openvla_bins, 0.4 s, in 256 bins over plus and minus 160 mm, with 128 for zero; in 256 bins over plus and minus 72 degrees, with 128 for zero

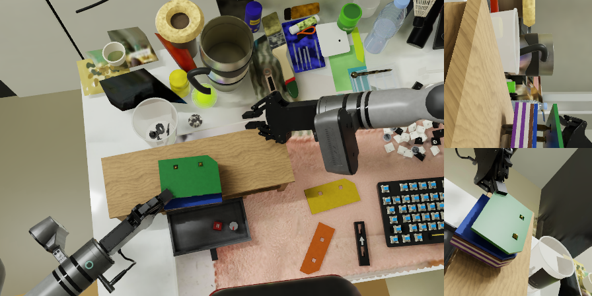R 53 -50 861, -81 3 58, -29 -89 -36, 15. L -97 84 847, 73 -63 27, 7 -32 -94, 4. Camera 989, 0 -27 -96

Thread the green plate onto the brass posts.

128 128 128 128 128 128 62 127 130 136 130 130 127 0
